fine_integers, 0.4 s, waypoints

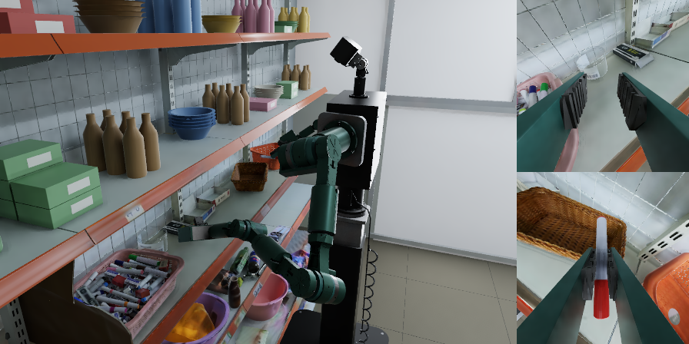R 456 -532 135, 75 32 -58, 54 -80 26, 13. L 413 426 138, 80 -41 -45, -54 -81 -22, 32. Camera -225 1396 779, 35 -87 -34, -93 -37 0
45598,-53167,13497,-25798,-9743,-14299,1293,41348,42567,13799,24083,-9117,15834,3190

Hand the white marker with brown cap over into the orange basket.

45725,-66712,13471,-27828,-3869,-14182,0,39966,55572,13747,26237,-2237,16172,3220
